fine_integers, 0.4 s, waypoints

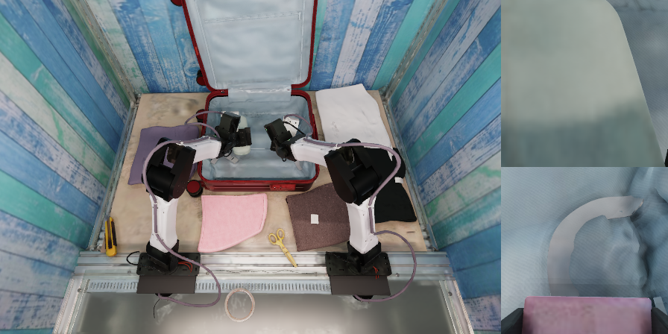R 457 -100 52, 68 -14 -72, -23 -97 -3, 58. L 489 85 51, 68 -24 -69, -10 -97 24, 80. Camera -170 18 947, 50 2 -87, 0 -100 -2
45745,-10045,5215,28365,-3554,11494,5816,48949,8472,5128,26745,-72,10747,8050

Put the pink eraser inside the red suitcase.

45119,-10814,3090,28143,-3310,11135,4580,48754,8522,4842,26909,41,10564,5982
